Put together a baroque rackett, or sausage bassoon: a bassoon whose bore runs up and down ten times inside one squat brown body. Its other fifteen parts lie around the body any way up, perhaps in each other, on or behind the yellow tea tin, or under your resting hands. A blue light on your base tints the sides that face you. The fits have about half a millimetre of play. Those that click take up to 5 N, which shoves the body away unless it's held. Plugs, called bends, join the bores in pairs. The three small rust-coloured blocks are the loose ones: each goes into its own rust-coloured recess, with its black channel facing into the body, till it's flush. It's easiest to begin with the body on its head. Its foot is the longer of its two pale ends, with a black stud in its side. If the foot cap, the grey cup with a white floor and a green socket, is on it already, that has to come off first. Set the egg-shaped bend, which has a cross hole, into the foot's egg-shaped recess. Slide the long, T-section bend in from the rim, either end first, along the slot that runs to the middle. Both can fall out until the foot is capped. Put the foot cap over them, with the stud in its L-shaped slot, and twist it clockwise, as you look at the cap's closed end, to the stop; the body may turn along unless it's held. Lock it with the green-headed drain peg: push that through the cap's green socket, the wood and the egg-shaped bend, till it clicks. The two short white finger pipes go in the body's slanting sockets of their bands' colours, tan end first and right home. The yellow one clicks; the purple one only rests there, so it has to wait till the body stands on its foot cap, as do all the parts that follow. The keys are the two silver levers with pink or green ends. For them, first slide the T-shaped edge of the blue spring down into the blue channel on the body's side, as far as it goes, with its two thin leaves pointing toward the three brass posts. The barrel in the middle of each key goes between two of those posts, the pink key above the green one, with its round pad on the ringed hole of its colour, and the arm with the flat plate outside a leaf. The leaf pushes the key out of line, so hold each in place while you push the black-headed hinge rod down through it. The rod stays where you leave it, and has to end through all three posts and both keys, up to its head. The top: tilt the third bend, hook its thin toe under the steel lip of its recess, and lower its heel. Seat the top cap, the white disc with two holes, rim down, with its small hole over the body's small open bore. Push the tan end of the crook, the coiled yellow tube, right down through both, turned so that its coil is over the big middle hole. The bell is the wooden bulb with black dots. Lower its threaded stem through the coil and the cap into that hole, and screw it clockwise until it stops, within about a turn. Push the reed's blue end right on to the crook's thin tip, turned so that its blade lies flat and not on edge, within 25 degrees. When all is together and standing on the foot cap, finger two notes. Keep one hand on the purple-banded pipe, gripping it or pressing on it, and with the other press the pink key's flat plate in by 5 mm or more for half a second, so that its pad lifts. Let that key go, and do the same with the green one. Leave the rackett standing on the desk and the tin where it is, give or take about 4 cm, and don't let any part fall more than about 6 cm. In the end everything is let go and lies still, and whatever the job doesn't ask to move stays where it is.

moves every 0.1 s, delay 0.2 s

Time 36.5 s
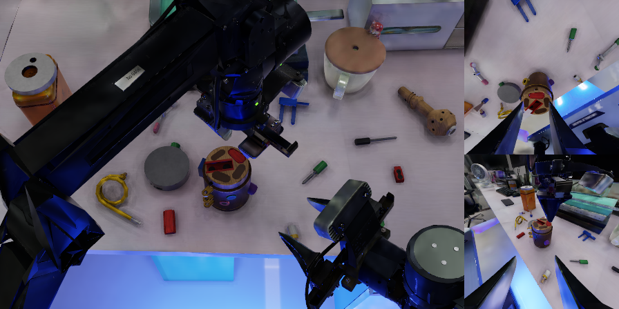C562 R517637304429537559565502576059 L499639329499600504574503433034

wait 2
L491492484501499500500
L483486468501498500500
L478492460506492499500
L475506461510487500500
L476523474519476500500
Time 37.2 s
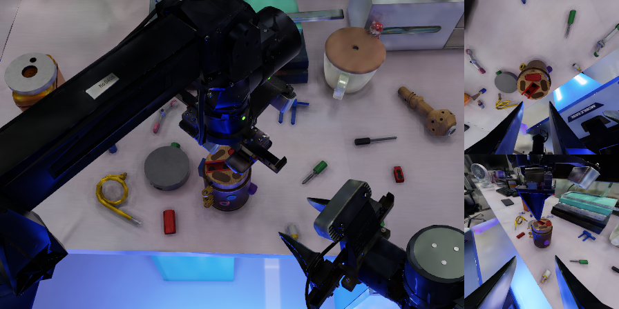C562 R517637304429537559565502576059 L494636320498600503575504434034

L479532486527467499500
L482537494532462493500
L481538496534461489500
L482536496533462483500
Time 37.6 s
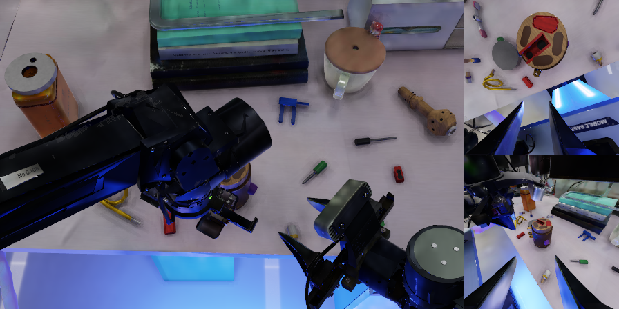C562 R517637304429537559565502576059 L483646306492597524590518460034

L482534496533463479500
L492518502522476484500
L500503507512488491500
L504495508506495496500
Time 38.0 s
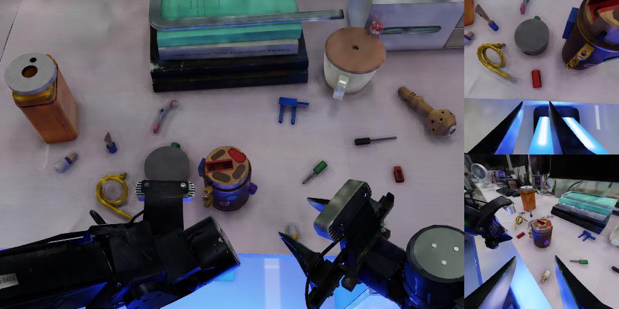C562 R517637304429537559565502576059 L475661300489583554599509505034

L500498504503498499500
L499499503
L499499503
L499500503
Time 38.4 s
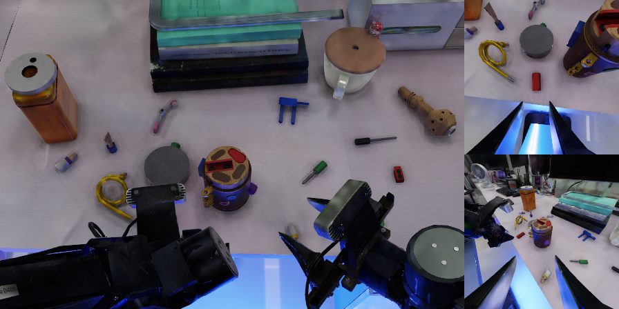C562 R517637304429537559565502576059 L476661301491581559599502512034

hold
hold
hold
hold
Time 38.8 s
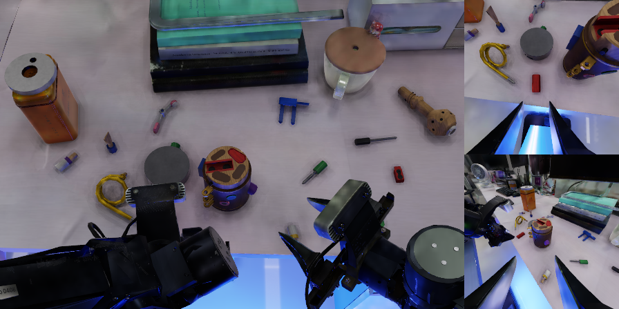C562 R517637304429537559565502576059 L476661302491580560599502513034

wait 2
L499507506
L498515512
L498517513
L501514511
L503510508
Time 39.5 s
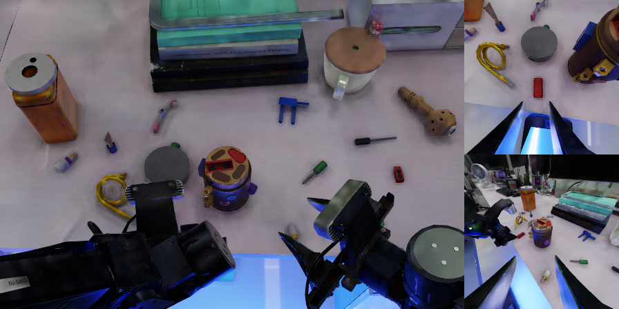C562 R517637304429537559565502576059 L474665305489579560599503514034

L503508505
L503506503
L503505501
L503503500
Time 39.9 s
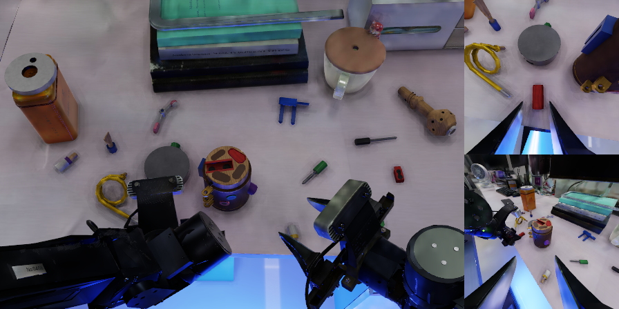C562 R517637304429537559565502576059 L474668308489579560599503514034

L502501499
L502501498499501500494
L502501498499501500494
L501501499499501500487
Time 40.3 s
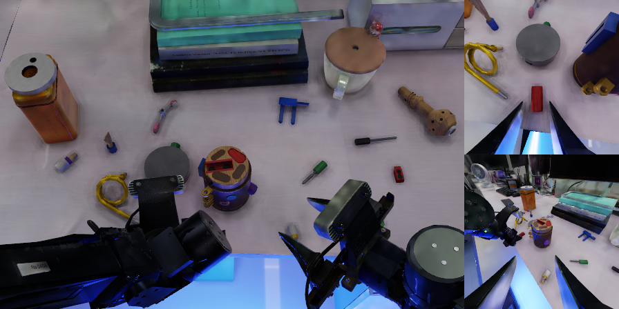C562 R517637304429537559565502576059 L474669309489579561599503514033

L501501499499501500487
L501501499499500500487
L500501499499500500489
L500501499499500500490
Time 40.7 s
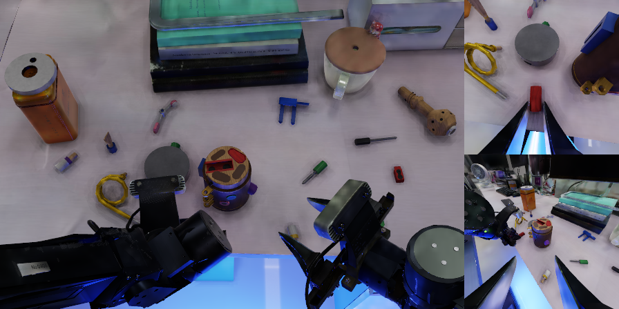C562 R517637304429537559565502576059 L474669309490579561599503513018

L500501499499500500494
L500501499499500500494
L500501499500500500494
L500501499500500500504
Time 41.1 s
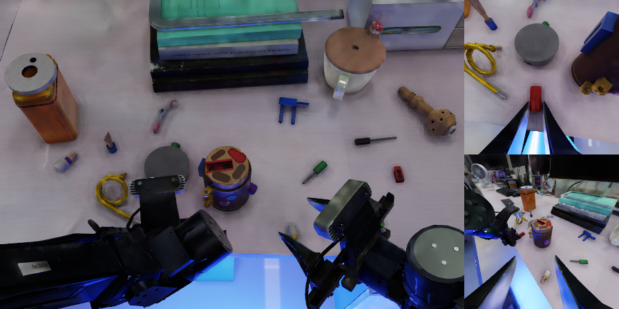C562 R517637304429537559565502576059 L474669309490579560599503513017

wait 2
R488505519502492502516 L500490499
R475510539504485504516 L500480500
R468506542506480506521 L500474506495509503500
R466496538510480509514 L502473512490517506500
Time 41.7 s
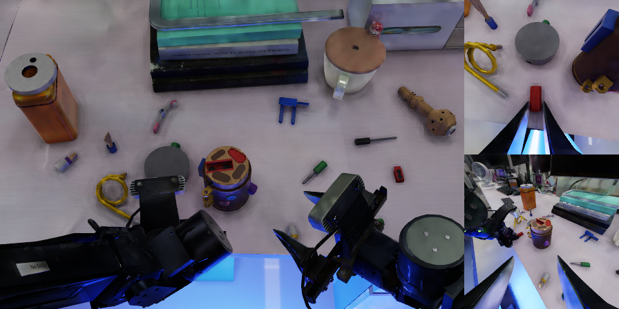C562 R515641309427539556562504578070 L474668308490580559599504513017

R472496526508487506508 L502478512485530508500
R478498515505494503500 L502484509482539508500
R487497506503497501500 L503485509485545504500
R495498502 L504484511488548500500
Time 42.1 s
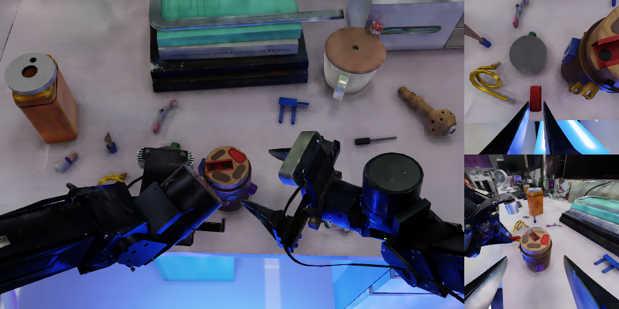C562 R504643322415531544547503588087 L474660311498588547599509488017

R499498501 L505483511493550495500
L506482513498550491500
L507483511504549488500
L508484510509548485500
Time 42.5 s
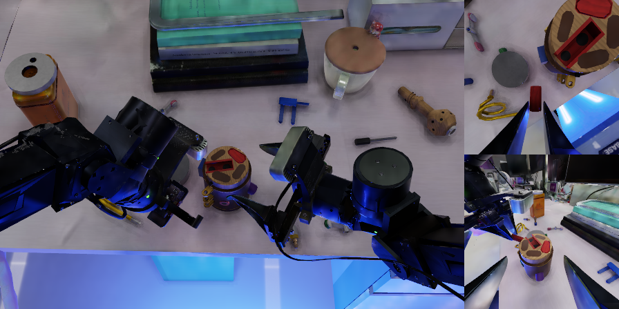C562 R502643323415529543545502589087 L474655317522594526577500436017

L509484510515545482500
L509484510519541481500
L512485511515526487500
L515487510508513493500
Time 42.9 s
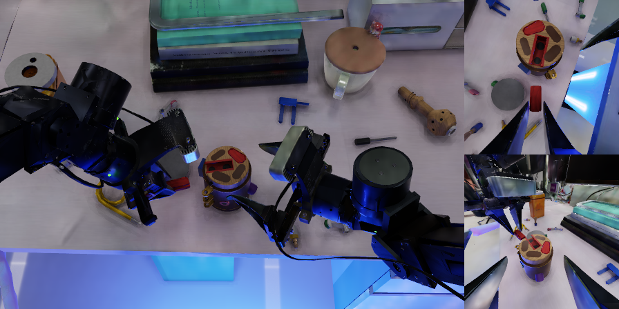C562 R502643323414529543545501589087 L475651321550586513531496405018

L512489508504505497500
L506492504503502498500
L503495502
L502495502
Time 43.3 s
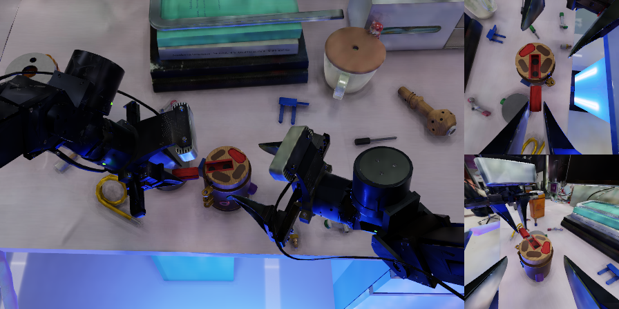C562 R502643323414529543545501589087 L478648324558580511516502401018

L502495502
L502495502
L502495502
L502496502
L502497502
L501498501
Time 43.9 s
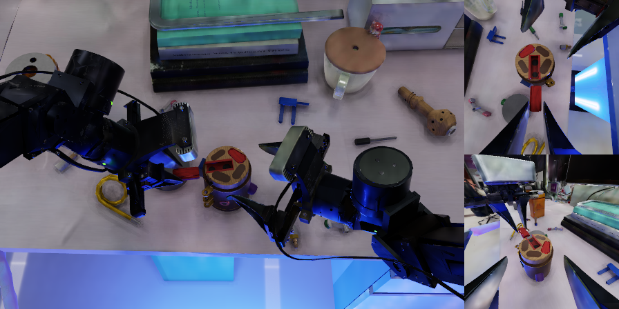C562 R502643323414529542545501589087 L479648324559580511515503401018

L501499501
hold
hold
hold
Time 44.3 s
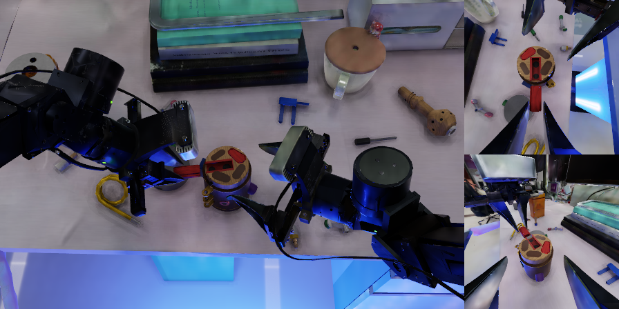C562 R502643323414529542545501589087 L479647324559580512515504401018

hold
R490503504
R479506509
R478505510
R482502510
R489499508
R494499505
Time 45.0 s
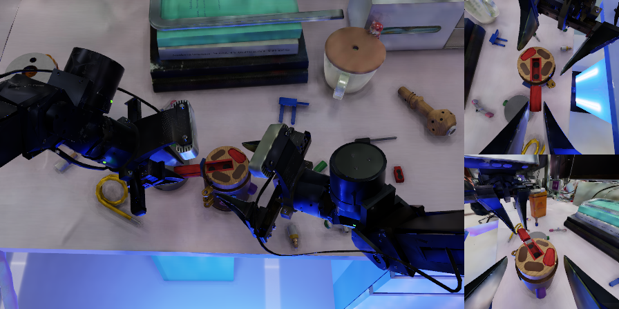C562 R495646325414531541544501590087 L479647324559579512515504401018

R498498503500502502460
R499498501500501501460
R499497501500501501460
R500498501500501501460
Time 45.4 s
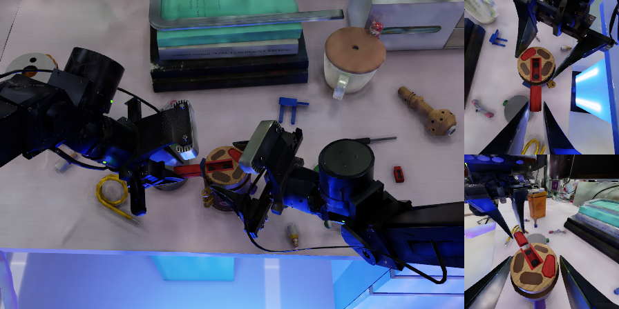C562 R493646327414530542544501590071 L479647324559579512515504401018

R500498501500501501460
R500498501500501501460
R500498501
hold
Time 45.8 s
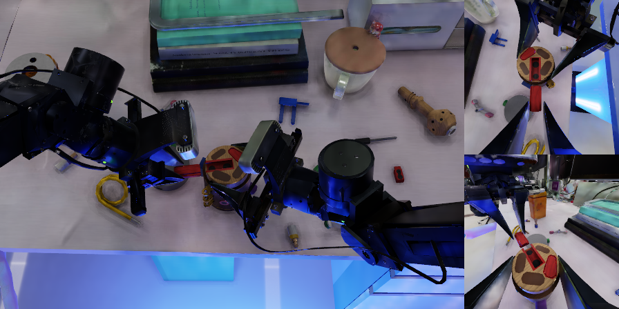C562 R493646327414530542544502590068 L479647324559580512515504401018

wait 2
L501499500
L502499500499500499500
L503500501
L503500501
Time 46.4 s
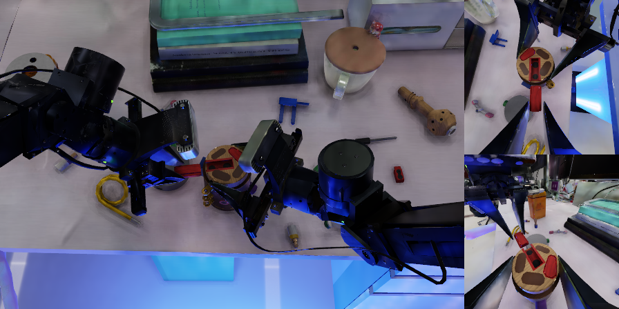C562 R493646327414530542544502590068 L479647325560579512515504401018

L502500500
hold
hold
hold
